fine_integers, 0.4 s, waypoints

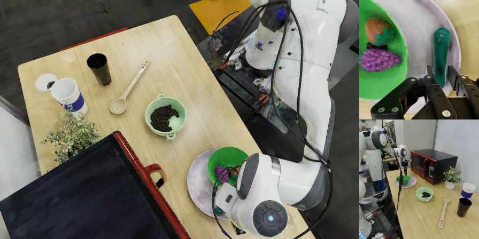R 590 345 48, -11 -18 -98, 54 82 -21, 28. Camera 795 338 940, -30 -34 -89, -74 68 -1
58972,34503,4827,-8839,-29464,3216,2817

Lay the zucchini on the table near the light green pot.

58671,35078,4339,-8632,-28570,3986,2909
